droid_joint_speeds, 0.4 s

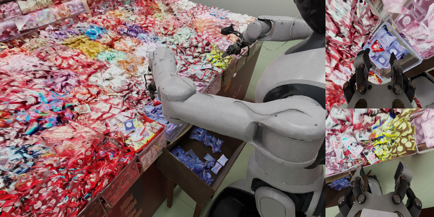R joints 32 6 -29 -117 -3 38 50, 419 -467 264, 56 -15 -82, -26 -96 0, 90. L joints 0 -83 1 -53 7 1 -67, 556 9 195, 20 -15 -97, -71 -71 -3, 52. Camera 41 650 882, 44 -58 -69, -79 -61 0

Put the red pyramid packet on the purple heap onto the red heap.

[0.00, 0.00, 0.00, 0.00, 0.00, 0.00, 0.00, 0.26, 0.03, 0.02, 0.01, 0.00, 0.02, -0.02, 0.04, 0.56]
